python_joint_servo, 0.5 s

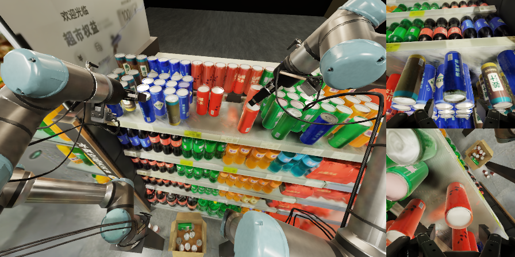R joints 73 -105 64 -59 -68 -64, 387 -202 172, 28 32 -91, -75 66 0, 74. L joints 20 -132 90 -75 -49 -51, 350 250 175, 73 -12 -67, 16 99 0, 72. Camera -79 5 502, 67 4 -75, 8 -100 2
right.servo_j([1.269, -1.826, 1.110, -1.038, -1.179, -1.117])
right.gripper.move(0.074)
left.servo_j([0.343, -2.309, 1.567, -1.314, -0.862, -0.884])
left.gripper.move(0.072)

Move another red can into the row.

right.servo_j([1.249, -1.839, 1.116, -1.021, -1.174, -1.146])
right.gripper.move(0.073)
left.gripper.move(0.073)
